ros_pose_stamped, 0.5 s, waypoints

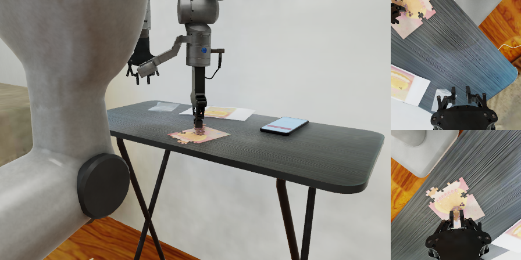R 339 -11 37, 0 0 -100, 70 71 1, 13. L 379 210 120, 0 0 -100, -71 71 0, 23. Camera -292 -451 238, 78 56 -28, 58 -82 0
right_pose: {position: {x: 0.3388, y: -0.0107, z: 0.0368}, orientation: {x: 0.381, y: 0.925, z: 0.002, w: 0.001}}
right_gripper: {position: 0.0134}
left_pose: {position: {x: 0.3795, y: 0.2104, z: 0.1199}, orientation: {x: 0.383, y: -0.924, z: 0.000, w: 0.000}}
left_gripper: {position: 0.0229}

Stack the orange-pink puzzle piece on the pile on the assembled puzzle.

right_pose: {position: {x: 0.3393, y: -0.0106, z: 0.0361}, orientation: {x: 0.380, y: 0.925, z: 0.003, w: 0.001}}
right_gripper: {position: 0.0284}
left_pose: {position: {x: 0.3794, y: 0.2109, z: 0.1194}, orientation: {x: 0.377, y: -0.926, z: 0.001, w: 0.001}}
left_gripper: {position: 0.0224}
